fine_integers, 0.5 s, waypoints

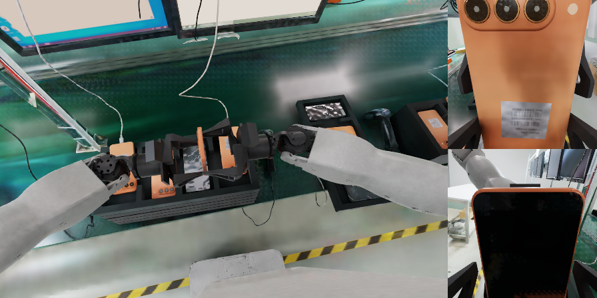R 392 63 346, -1 100 6, 99 0 16, 89. L 399 79 310, 0 -100 -1, -99 0 -16, 75. Base. Head -9 63. Camera 168 49 803, 45 -6 -89, -15 -99 -1
39201,6302,34585,-10759,-12826,-13501,8888,39939,7918,31017,11322,-13356,13242,7525,0,0,0,-1501,11017

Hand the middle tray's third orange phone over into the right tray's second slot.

39282,6288,34569,-10797,-12833,-13483,3537,39932,7929,31021,11281,-13327,13222,3465,-3,0,0,-1501,11018
